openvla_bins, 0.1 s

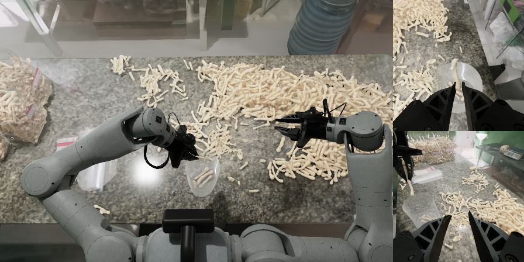R 274 -23 920, -74 -10 66, 45 -81 38, 32. L 1 89 961, 57 43 70, -15 89 -43, 13. Camera 1195, -2 -44 -90

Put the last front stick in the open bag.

128 128 128 128 128 128 103 129 130 132 129 125 131 33
